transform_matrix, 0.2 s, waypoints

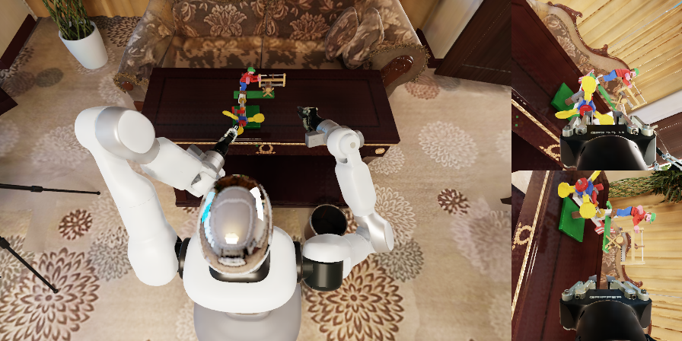R 608 -187 191, 82 38 -42, 41 12 90, 18. L 517 58 186, 92 -29 -25, 6 -54 84, 38. Camera -162 -37 1054, 49 1 -87, 3 -100 1
right matrix: -0.393 0.412 0.822 0.608 0.918 0.119 0.379 -0.187 0.059 0.903 -0.425 0.191; gripper: 0.018
left matrix: 0.381 0.061 0.923 0.517 0.789 -0.541 -0.290 0.058 0.482 0.839 -0.254 0.186; gripper: 0.038

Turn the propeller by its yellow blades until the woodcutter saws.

done
